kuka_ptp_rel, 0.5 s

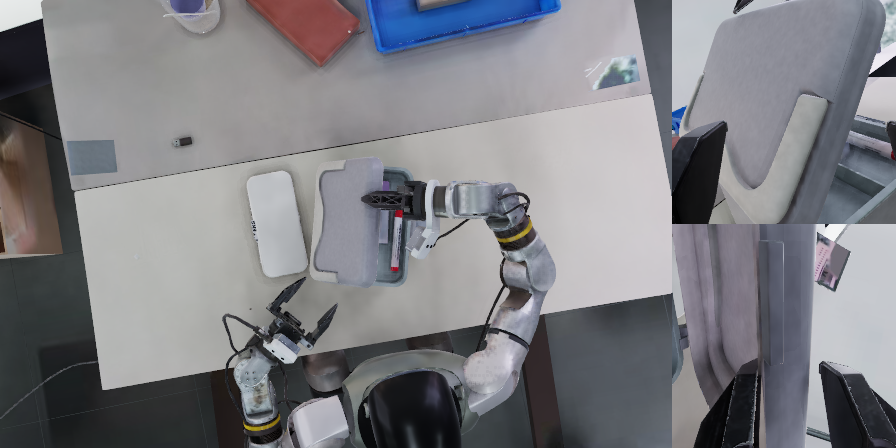R joints -67 -50 27 19 5 -50 62, 329 -23 257, 25 87 -42, 12 40 91, 20. L joints 25 30 20 -47 -38 2 -50, 190 97 208, 57 -80 15, -78 -59 -20, 65. Camera 259 50 1327, 4 -1 -100, -22 -97 0

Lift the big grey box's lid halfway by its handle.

R: GRIP(14.9)
L: PTP_REL {A1 -3.16, A2 7.86, A3 -7.14, A4 -10.22, A5 13.28, A6 -3.28, A7 14.18}
L: GRIP(64.9)
